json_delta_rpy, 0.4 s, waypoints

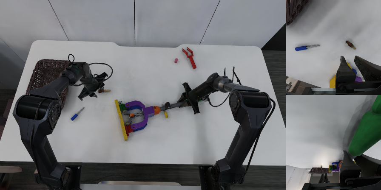R 338 -209 21, -12 52 -84, -97 -26 -2, 21. L 378 209 78, 3 -12 -99, 72 -68 11, 35. Camera -9 15 903, 41 -3 -91, -1 -100 3

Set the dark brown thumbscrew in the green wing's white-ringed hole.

{"right": {"position": {"x": -0.2, "y": -0.1, "z": -0.1}, "rotation": {"roll": 0.0, "pitch": 0.0, "yaw": -0.1}, "grip": 0.00}, "left": {"position": {"x": 25.2, "y": 19.1, "z": 0.8}, "rotation": {"roll": -7.9, "pitch": 9.2, "yaw": 35.7}}}
